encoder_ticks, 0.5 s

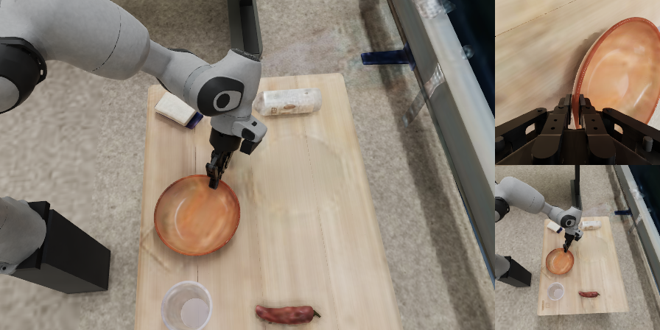R joints 22 35 -2 -109 -23 114 18, 500 93 49, -29 -50 -81, -39 -72 58, 9. Camera 558 -309 931, 3 45 -89, 100 -8 -1
2296,2441,2023,805,1789,3341,2257,9

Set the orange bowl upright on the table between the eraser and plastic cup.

2295,2440,2024,795,1791,3351,2272,0
